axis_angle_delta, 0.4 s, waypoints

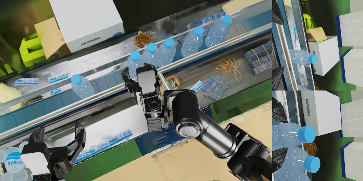R 505 -116 195, 82 -18 -54, -22 -98 -1, 58. L 420 181 283, 80 -26 -54, -31 -95 0, 90. Camera 227 24 989, 24 -12 -96, -45 -89 0

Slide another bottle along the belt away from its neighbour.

right position: 0.2 3.5 -0.1; rotation: -0.01 -0.02 1.00 10.9; gripper: 4.4
left position: 0.0 0.0 0.0; rotation: 0.65 -0.76 0.09 0.1; gripper: 9.0
